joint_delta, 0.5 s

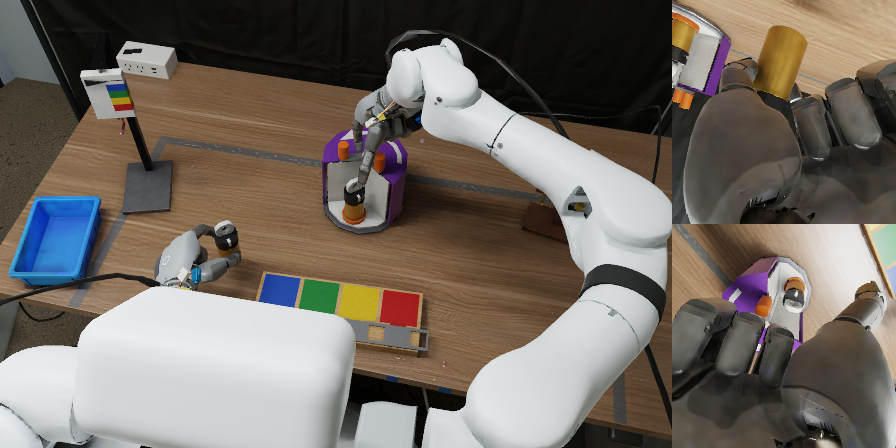R joints 29 -38 -85 -97 -4 -26 58, 577 -35 242, -31 1 -95, -94 -17 31, 93, tips -35 -103 244, -33 -217 244, -3 -139 141, 17 -141 135, 35 -148 125. L joints 88 29 18 -136 23 46 27, 444 211 102, 57 -41 -71, 57 82 -1, 37, tips -62 142 224, -62 193 226, -30 149 127, -9 151 124, 10 157 116. Camera -168 -104 1093, 58 10 -81, 17 -98 0

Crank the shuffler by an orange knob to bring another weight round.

R499499500502500501502501t500500500i500500500 L467429628507565576562463i500500500r500500500
